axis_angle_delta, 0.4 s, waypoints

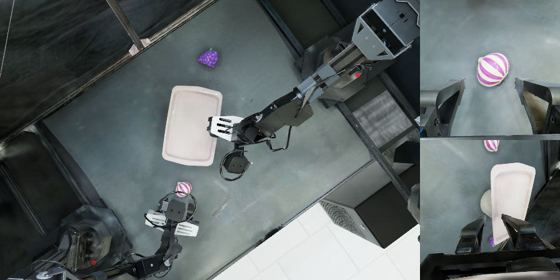R 49 -41 127, 28 37 -88, 62 63 46, 36. L -55 177 35, 43 -48 -76, -77 -64 -3, 61. Camera -18 26 1007, 6 -4 -100, -57 -82 0

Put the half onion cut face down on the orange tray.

right position: 0.0 -0.1 -0.1; rotation: 0.02 0.75 0.66 0.2; gripper: 3.6
left position: 0.0 -0.1 0.0; rotation: -0.70 0.59 -0.40 0.1
